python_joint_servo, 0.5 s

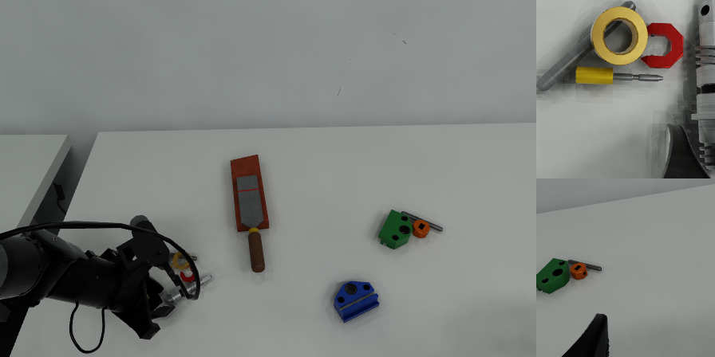R joints -2 -3 1 -6 25 15, 165 -314 156, 94 -10 -33, -14 -98 -13, 100. L joints -2 99 -39 -55 26 101, 300 210 22, 24 -35 -91, -82 -57 1, 30. Camera 25 29 580, 67 2 -74, -2 -100 -5
right.servo_j([-0.028, -0.045, 0.019, -0.101, 0.440, 0.267])
right.gripper.move(0.100)
left.servo_j([-0.033, 1.729, -0.673, -0.955, 0.458, 1.761])
left.gripper.move(0.030)

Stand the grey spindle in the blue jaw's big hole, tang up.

left.servo_j([-0.041, 1.731, -0.665, -0.956, 0.445, 1.770])
